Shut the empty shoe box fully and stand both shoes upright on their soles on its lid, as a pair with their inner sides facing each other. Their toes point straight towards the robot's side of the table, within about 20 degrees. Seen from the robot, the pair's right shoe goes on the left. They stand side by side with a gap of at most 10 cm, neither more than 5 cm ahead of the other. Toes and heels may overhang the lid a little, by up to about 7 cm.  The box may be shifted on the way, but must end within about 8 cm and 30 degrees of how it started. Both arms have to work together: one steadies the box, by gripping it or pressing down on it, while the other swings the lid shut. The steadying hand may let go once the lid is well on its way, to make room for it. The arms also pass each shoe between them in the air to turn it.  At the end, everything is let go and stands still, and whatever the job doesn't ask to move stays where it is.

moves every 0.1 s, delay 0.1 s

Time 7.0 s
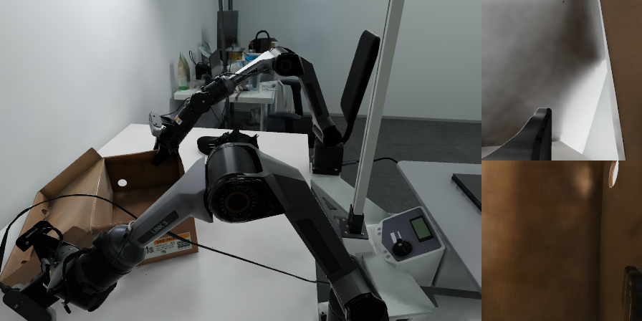C529 R433612458436575485465488593015 L411611362439541567449414506100

R499499501500500501491 L494503501503499500500
R500499501501499500492 L494503501503499500500
R500499501501499500492 L496502501503499500500
L498500501
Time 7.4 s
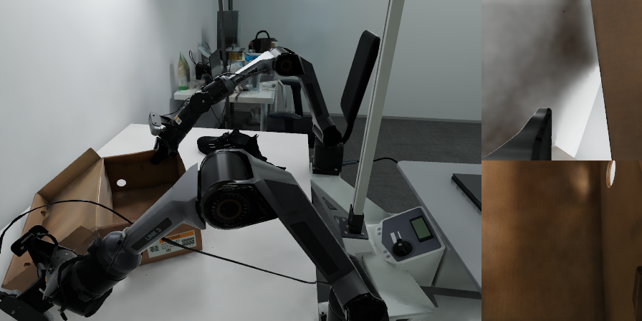C529 R433612458436575485466490594009 L409612361438540567448415502100

L500498502
L500498502
L501498502
L501498502
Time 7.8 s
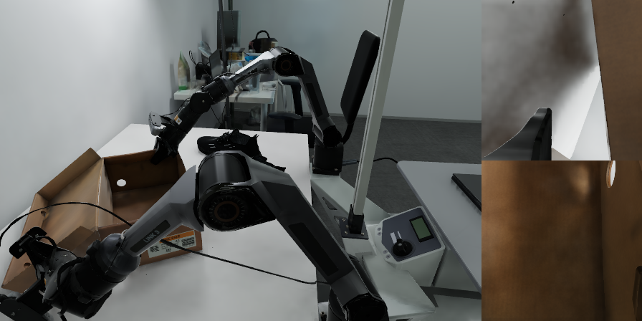C529 R433612458436575485466490593009 L408613361437539567448415501100

L501498502
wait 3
L499501503
L497502506
L493505512
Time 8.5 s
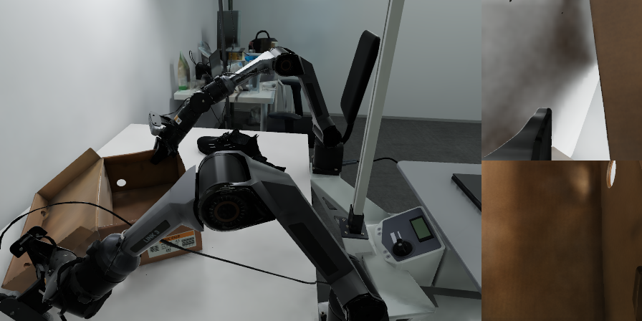C529 R433612458436575485466489593009 L408612362437538568449414501100

L489509517
L487513520499500498500
L485515520
L485508516498498500500
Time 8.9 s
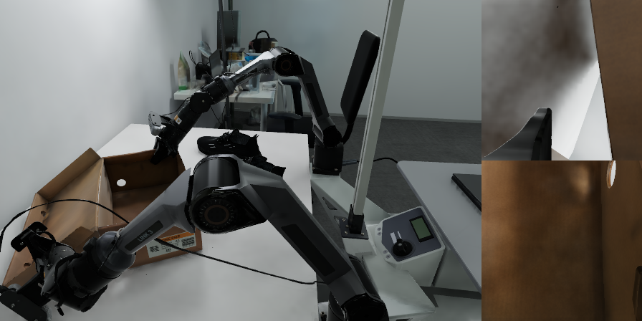C529 R433612458436575485466489593009 L405614367438538569449414501100

L485502513497498502500
L485490506495498506500
L484480501494498509500
L486475498492499512500
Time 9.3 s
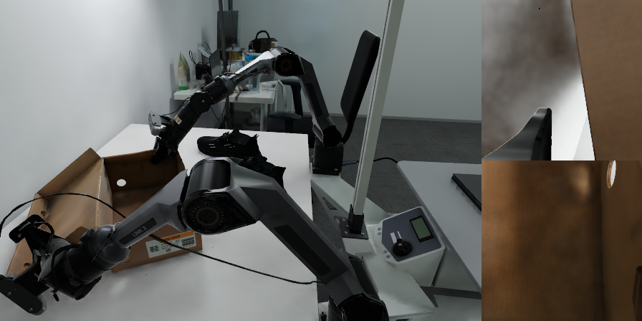C529 R433612458436575485466489593009 L400613371437537568452412504100

L488470498490500515500
L493468500487502517500
L494463501485503520500
L496460502485504521500
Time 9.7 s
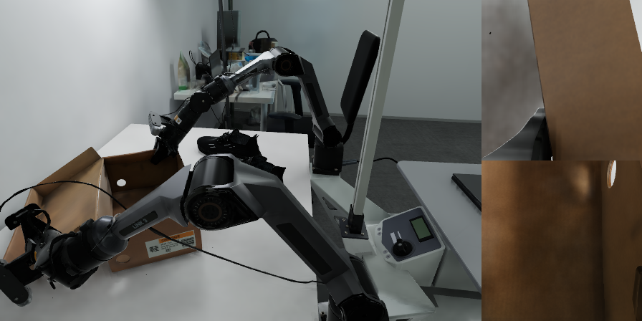C529 R433612458436575485466489593009 L398608371434536565464408514100

L499460503484505522500
L503462505484506521500
L505466505484507521500
L508469506484507520500
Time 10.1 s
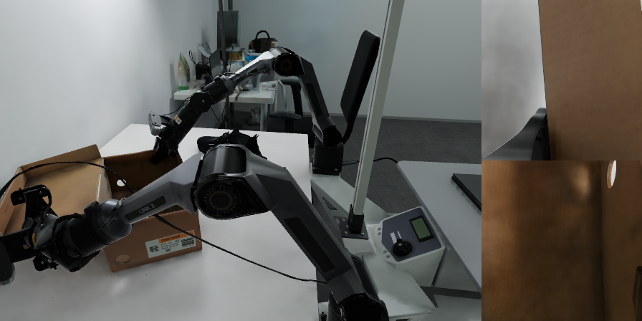C529 R433612458436575485466489593009 L398599372431533565485407532100

L509471507484507520500
L510472507485508520500
L511472508485508520500
L514473508484509519500
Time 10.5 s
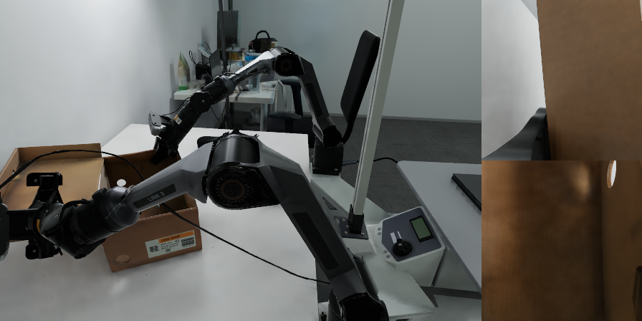C529 R433612458436575485466489593009 L401593374431532565507413549100

L516473508484510519500
L519475509484511519500
L521477509484511519500
L522479509484512518494
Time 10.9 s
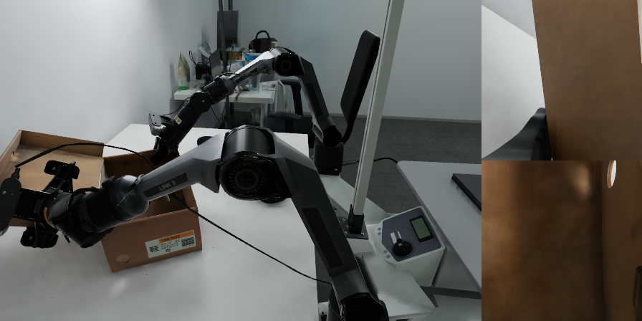C529 R433612458436575485466489593009 L405588375433531567527426562100

L522480510483512518494
L523482510483512517494
L525482511483513517500
L527483510484514517494
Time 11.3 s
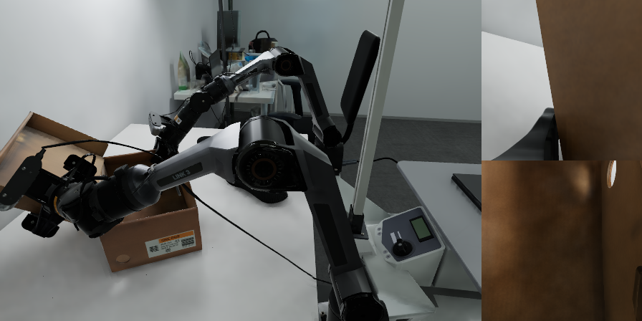C529 R433612458436575485466490593009 L410585376435534568545445570093

L529485510484515517495
L531487509484515516492
L531489507484515516494
L532491506484515515492
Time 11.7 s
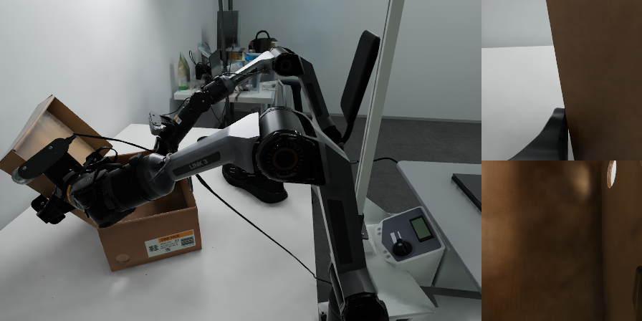C529 R433612458436575485466490593009 L418581377440536571563467570084

L532493505484515515494
L533496505484515514492
L533500504484515514495
L530502502485513512493
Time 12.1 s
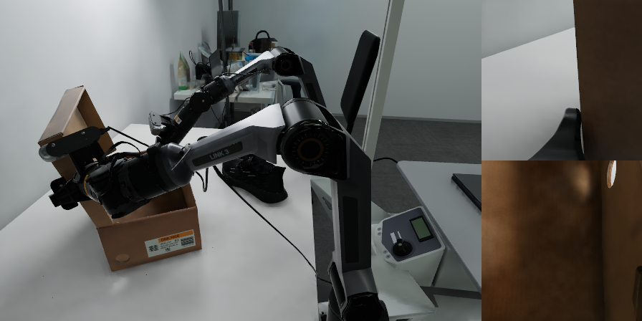C529 R433612458436575485466490593009 L427579379445540573577491563074

L527504501486511510495
L518504500491507506500
L514506499492505503500
L513508499493503501500
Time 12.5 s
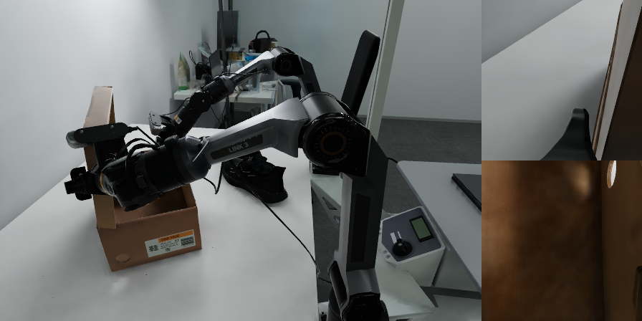C529 R433612458436575485466490593009 L434578379449545574584508553069

L511507499495502500500
L510507499495501498511
L508505497495500498511
L509506497495499497506
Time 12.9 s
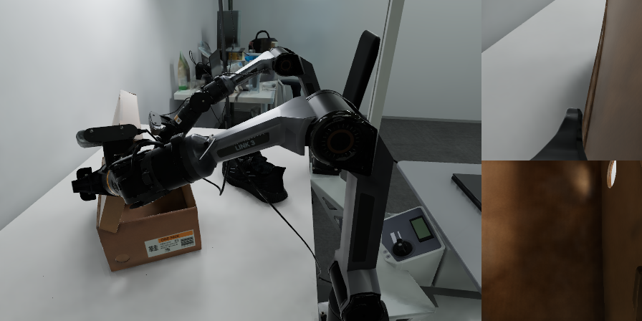C529 R433612458436575485466489593009 L437580379452549573586512549076

L509506497495499497500
L506504497497499498500
L505504497497498498500
L506504496496498498500
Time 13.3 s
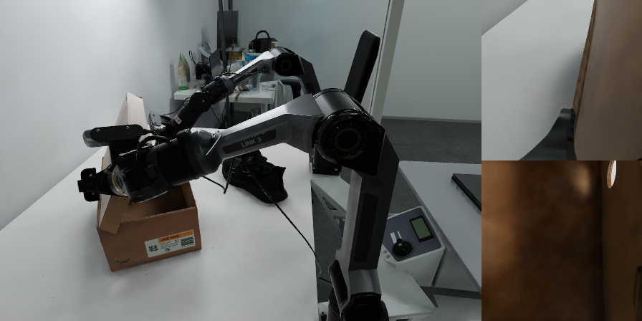C529 R433612458436575485466489593009 L440581379454553571587513547080

L504504497497498498500
L502503497498498498500
L500502498
L499501498
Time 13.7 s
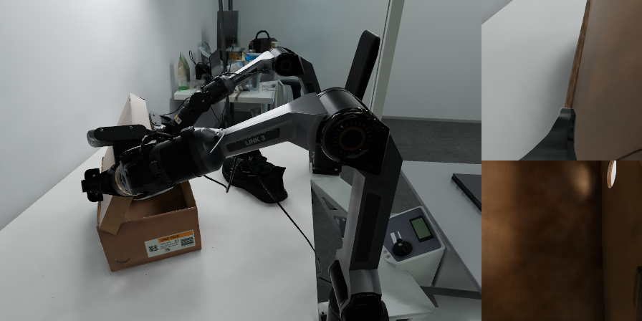C529 R433612458436575485466489593009 L441582378455555570588513546080

L499501498
L499500498
L499500498
hold
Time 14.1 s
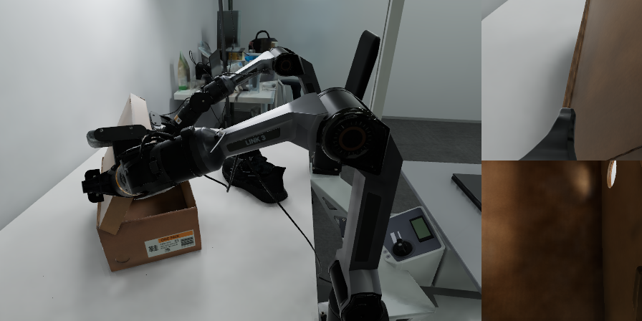C529 R433612458436575485466489593009 L442582378455556570588512547080

hold
hold
hold
R503497500500500500534
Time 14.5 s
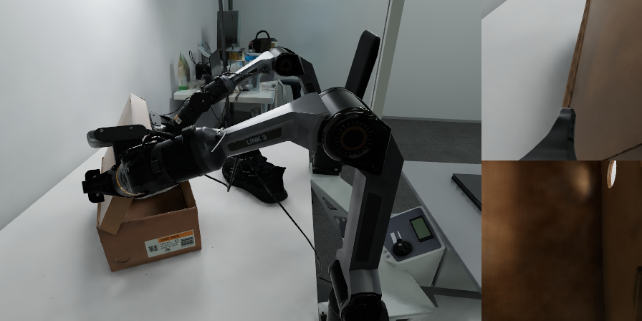C529 R433612458436575485466489593009 L442582378455556569587512547080

R505493501500500500534
R513481504499499500527
R521473508498500499508
R521477508
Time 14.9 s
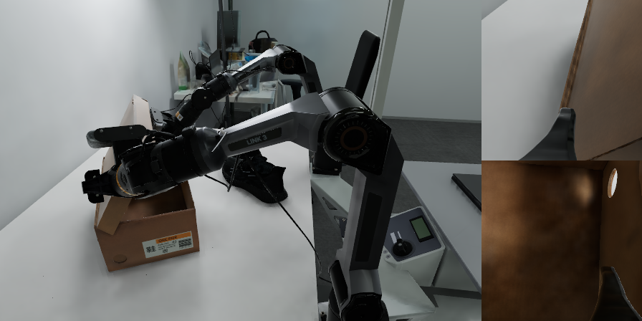C529 R434607457435574484462486592043 L441582378454556569587512548080

R524477511497502498507 L500501501
R528478513497502497507 L501502501
R531475514497502497500 L502502501
R534475514497502497524 L505505501498500500508
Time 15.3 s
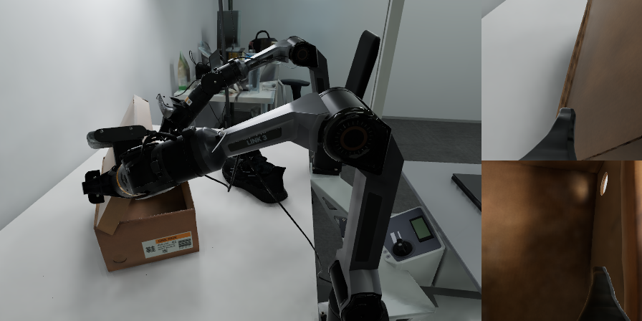C529 R441597459435574483460486591050 L442582378455557569587512548080

R536478514497503497523 L507507501497500500508
R538480514497503497512 L509509501496500500500
R540485515497503497523 L511513501494500499506
R542488516497503497522 L513516500493501499506
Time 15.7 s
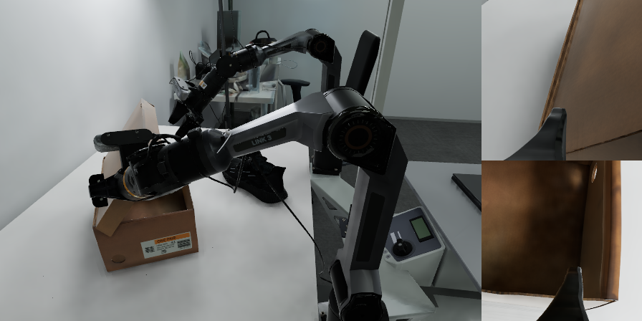C529 R452587463434573483460485590079 L444585378455559567587513548089

R537493514497503497510 L512515500494501498500
R531498511497503497506 L513517499493501498506
R527502510497503497505 L514519498492501497506
R519504507496503497500 L516517490492501498500
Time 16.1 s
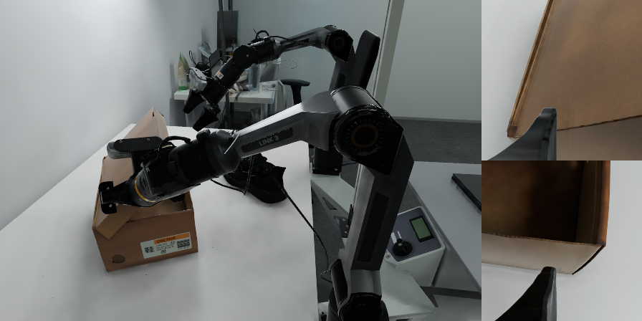C529 R463583467434573483460485590098 L448590378457565562588514545097

R511505505496503497500 L517513482494501498500
R505505503496503497500 L518506475496500499500
R504505503497503497500 L519501471
R504505503497503497500 L528497486498500498500
